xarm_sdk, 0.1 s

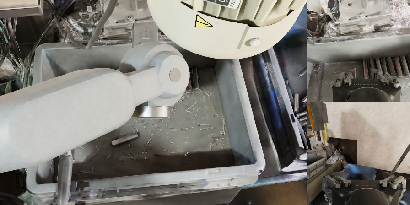R 304 -452 290, 88 38 -28, 39 -92 0, 102. L 572 238 36, 50 15 -86, 4 -99 -15, 39. Camera 159 194 730, 46 -1 -89, -2 -100 0
right.set_servo_cartesian([304.5, -452.3, 290.0, 179.6, -73.7, 23.6])
right.set_gripper_position(850)
left.set_servo_cartesian([572.1, 238.4, 36.0, -170.2, -29.8, -2.6])
left.set_gripper_position(328)

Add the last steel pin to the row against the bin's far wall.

left.set_servo_cartesian([533.0, 240.2, 39.1, -172.5, -29.9, -6.9])
left.set_gripper_position(389)
